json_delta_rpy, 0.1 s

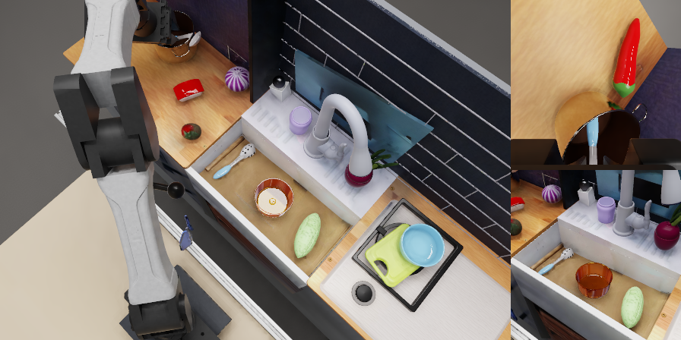R 398 416 72, 33 28 -90, 69 58 43, 20. Camera 113 -87 762, 24 23 -94, 69 -73 0

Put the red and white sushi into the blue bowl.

{"arm": {"position": {"x": -0.1, "y": 0.0, "z": -0.4}}}
